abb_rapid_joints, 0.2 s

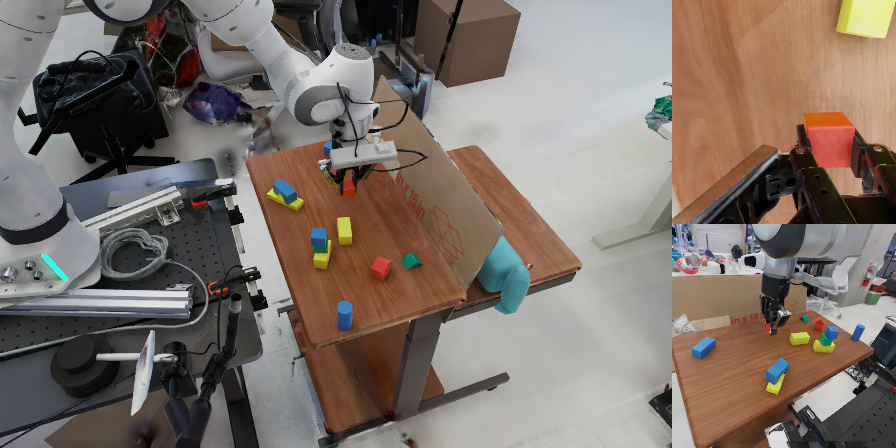R joints -1 40 7 -109 -7 147 -77, 614 63 52, -1 0 -100, -100 4 1, 29. Camera 346 -739 837, 19 65 -73, 96 -29 -1
MoveAbsJ [-1.0,39.7,6.8,-109.2,-7.5,147.5,-76.8], vmax, fine, tool0;
g_MoveTo 29.2;

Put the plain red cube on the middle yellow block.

MoveAbsJ [-3.9,35.1,6.7,-115.6,-6.1,150.1,-76.0], vmax, fine, tool0;
g_MoveTo 0.2;
